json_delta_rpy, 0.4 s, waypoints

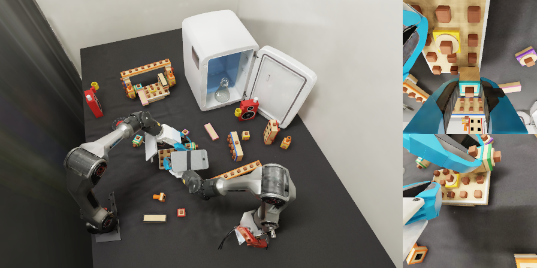R 249 79 60, 67 42 -61, 20 -89 -40, 0. L 314 -14 73, 4 -51 -86, 99 11 -2, 29. Camera -191 -45 1030, 51 -3 -86, -3 -100 1

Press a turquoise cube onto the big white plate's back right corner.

{"right": {"position": {"x": -2.4, "y": -1.8, "z": -8.2}, "rotation": {"roll": -1.0, "pitch": 1.1, "yaw": 0.0}}, "left": {"position": {"x": 2.7, "y": 1.5, "z": -5.4}, "rotation": {"roll": 0.5, "pitch": -0.5, "yaw": 0.4}, "grip": 0.00}}
